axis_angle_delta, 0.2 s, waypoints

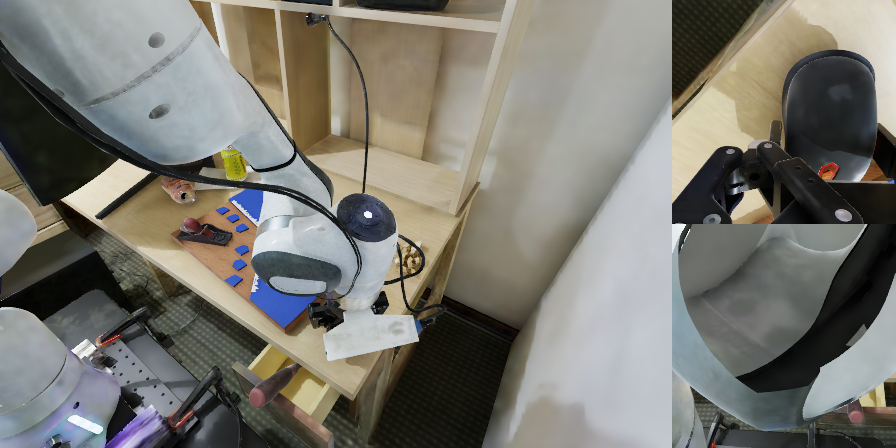R 383 -278 44, 14 17 -98, -72 69 1, 65. Camera 82 -477 616, 61 44 -65, 58 -82 -1

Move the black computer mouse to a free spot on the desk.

position: -2.8 0.5 -1.0; rotation: -0.05 0.01 1.00 18.5; gripper: 2.5
